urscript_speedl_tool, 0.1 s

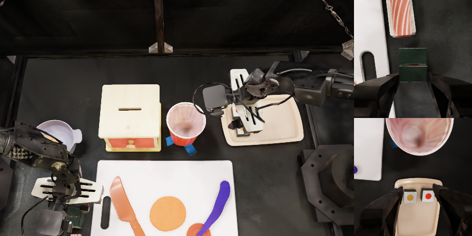R 141 751 377, -30 95 8, -20 -15 97, 50. L -232 841 161, -4 95 -30, -100 -2 9, 36. Camera 866, 2 90 44, 100 -2 0

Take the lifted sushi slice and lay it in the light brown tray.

speedl(in_tool([0.200, -0.082, -0.068, -0.32, 0.09, -0.42]), a=5) # right
rq_move(26) # right
speedl(in_tool([-0.016, 0.001, -0.020, -0.01, -0.87, 0.00]), a=5) # left
rq_move(159) # left
